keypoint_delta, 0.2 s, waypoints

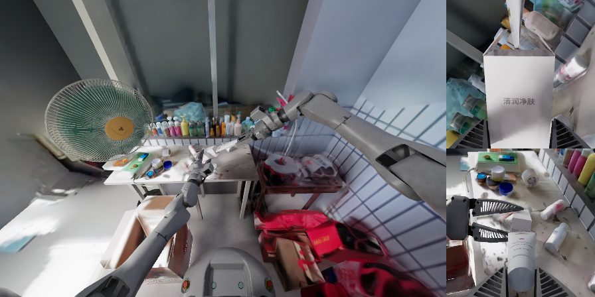R 84 403 569, -67 70 24, 24 -10 97, 28. L -110 546 619, 14 12 98, 54 82 -18, 65. Base. Camera 678, 0 62 78, 100 0 0

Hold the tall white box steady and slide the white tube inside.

R498503495509501523493494491 L500500500498496501503503499 B500500500
